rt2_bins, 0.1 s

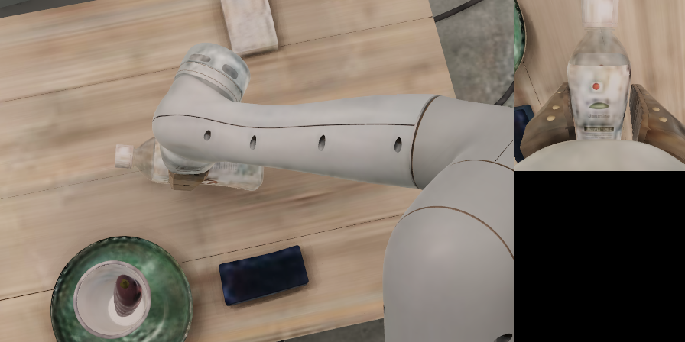R 570 13 102, 7 18 -98, 96 -27 2, 69. Camera 243 -11 1242, 24 -6 -97, -25 -97 0

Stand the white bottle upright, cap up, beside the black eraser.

0 126 125 129 134 125 127 186
